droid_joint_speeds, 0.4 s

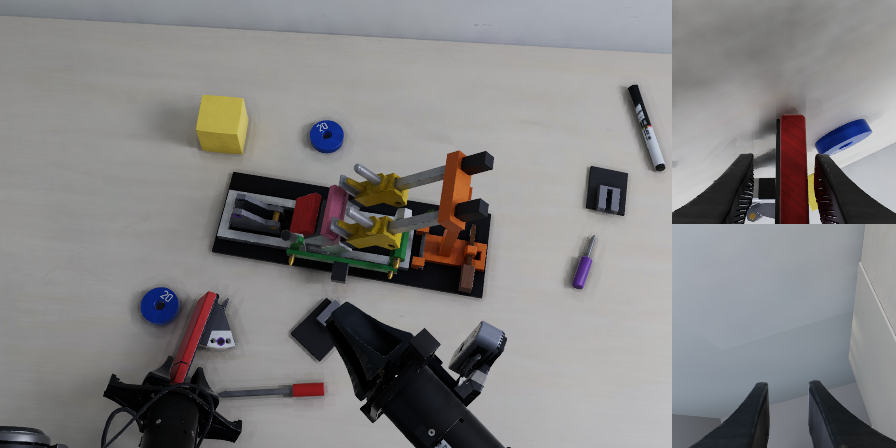R joints 72 69 -24 33 -46 82, 192 -5 286, 67 75 3, -20 21 -96, 21. L joints -82 98 -11 80 48 42, 180 200 30, 74 15 -65, 17 90 40, 34. Camera -1 -14 951, 40 4 -91, 10 -99 0

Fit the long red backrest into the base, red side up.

[0.00, 0.00, 0.00, 0.00, 0.00, 0.00, 0.78, 0.01, 0.00, 0.01, 0.03, 0.00, -0.03, 1.00]
